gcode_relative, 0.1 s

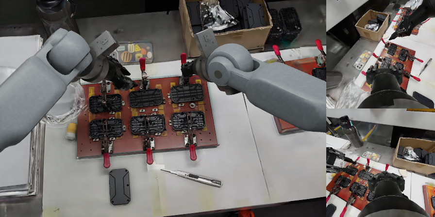R 667 -98 126, 54 20 -82, 35 -94 0, 0. L 639 58 127, 26 -43 -86, -90 -44 -4, 41. Camera 97 30 1063, 43 -5 -90, -11 -99 0

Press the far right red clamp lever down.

T2 G91 G1 X3.7 Y-3.8 Z2.7 A-0.8 B-0.2 C5.1 S19.0
